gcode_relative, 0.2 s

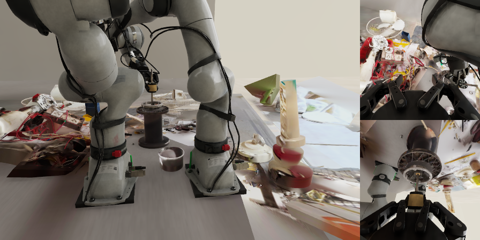R 326 20 276, -70 -38 -60, 51 -86 -4, 44. L 348 238 403, 49 -2 -87, 3 -100 3, 89. Camera -756 40 447, 95 -13 -29, -14 -99 0

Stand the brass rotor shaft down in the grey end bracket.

T1 G91 G1 X-0.2 Y-0.2 Z-14.9 A0.0 B0.0 C0.0 S3.8
